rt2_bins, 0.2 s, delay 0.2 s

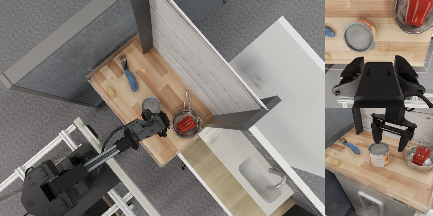R 268 -21 111, -6 7 -100, 2 -100 -7, 56. Camera 287 -34 860, 4 4 -100, 78 -63 1

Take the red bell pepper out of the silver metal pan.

0 135 115 125 126 127 120 0
